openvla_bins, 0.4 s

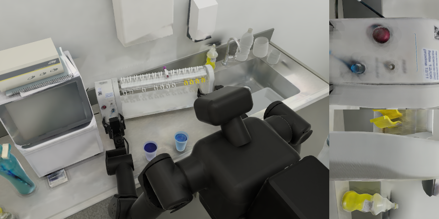R 239 -124 1492, -25 -69 68, 97 -18 17, 94. L -274 42 1366, -32 -65 68, 95 -23 22, 67. Camera 1100, 0 -68 -73

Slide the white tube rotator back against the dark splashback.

124 119 139 126 124 124 222 129 124 131 128 128 128 158
